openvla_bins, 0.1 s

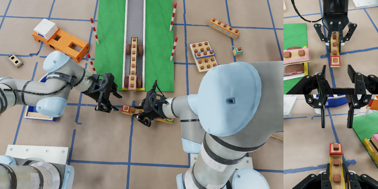R -22 75 925, -70 13 70, 21 -90 38, 32. L -99 35 875, 54 44 72, -22 90 -38, 55. Camera 900, 1 -39 -92

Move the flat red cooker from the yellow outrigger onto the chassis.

128 128 128 128 128 128 0 130 129 130 128 128 128 161
